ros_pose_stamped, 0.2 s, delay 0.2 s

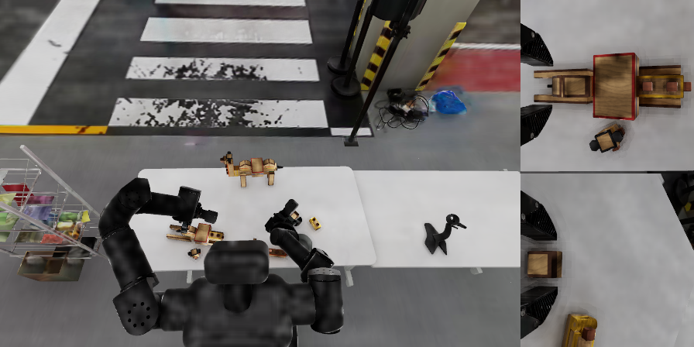R 515 -276 23, 46 -54 -71, -76 -65 0, 54. L 425 277 152, 4 24 -97, -98 19 1, 46. Camera -94 -38 1429, 53 -4 -85, -4 -100 2
right_pose: {position: {x: 0.5153, y: -0.2760, z: 0.0225}, orientation: {x: 0.839, y: -0.387, z: 0.347, w: 0.161}}
right_gripper: {position: 0.0544}
left_pose: {position: {x: 0.4252, y: 0.2767, z: 0.1524}, orientation: {x: -0.630, y: 0.767, z: 0.079, w: 0.091}}
left_gripper: {position: 0.0463}

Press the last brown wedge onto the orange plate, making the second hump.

right_pose: {position: {x: 0.5143, y: -0.2750, z: 0.0217}, orientation: {x: 0.838, y: -0.390, z: 0.346, w: 0.162}}
right_gripper: {position: 0.0165}
left_pose: {position: {x: 0.4252, y: 0.2766, z: 0.1524}, orientation: {x: -0.630, y: 0.767, z: 0.079, w: 0.090}}
left_gripper: {position: 0.0473}
